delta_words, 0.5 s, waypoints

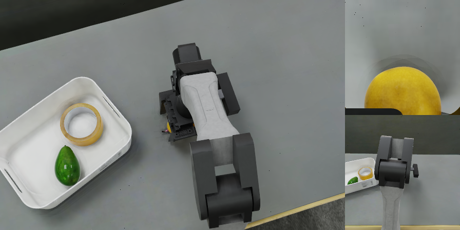R -13 1019 333, -8 100 -2, 29 0 -96, 65. Camera 1040, 0 94 33, 100 0 0

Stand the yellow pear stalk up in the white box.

R up 20 away 4 tipaway 1 close 10
